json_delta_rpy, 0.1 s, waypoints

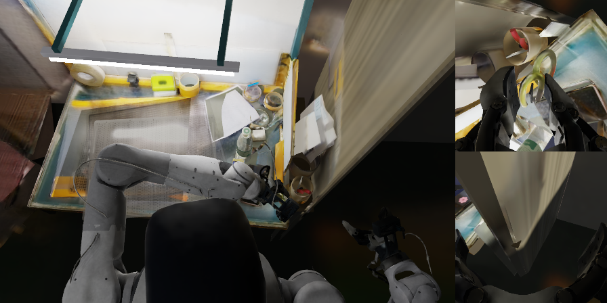R 250 -449 206, 91 35 -25, 35 -94 -2, 126. L 314 -214 148, 7 -65 -76, -61 57 -55, 27. Camera 17 -46 1160, 41 2 -91, 3 -100 0

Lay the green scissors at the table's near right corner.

{"left": {"position": {"x": -3.5, "y": 8.7, "z": -9.2}, "rotation": {"roll": 5.4, "pitch": -3.4, "yaw": -7.2}, "grip": 0.00}}
